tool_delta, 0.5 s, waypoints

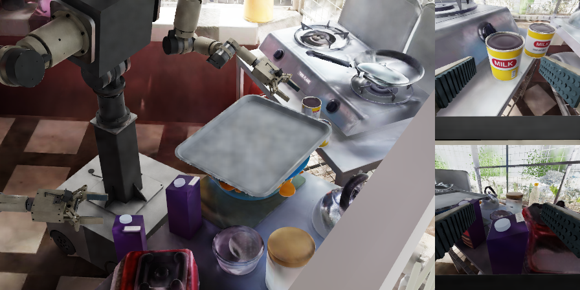R -292 1074 1045, 100 9 0, 1 -1 -100, 76. L 294 1241 1812, 75 43 -50, -55 0 -83, 76. Base. Camera 1326, 0 63 77, 100 0 0

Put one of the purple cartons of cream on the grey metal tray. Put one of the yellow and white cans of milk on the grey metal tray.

R488498559503500500500 L508496547500501501500 B501501500
